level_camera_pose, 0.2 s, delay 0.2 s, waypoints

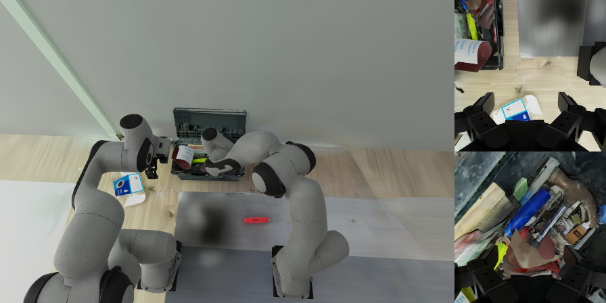R -67 1249 604, 5 99 9, 66 4 -75, 85. L -300 961 433, 0 100 -3, -4 -3 -100, 85. Camera 1357, 0 88 47, 100 1 0
R483812401505599509566504425085 L425740358500600497496497400085

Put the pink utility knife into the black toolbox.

R486797396505599509566503425085
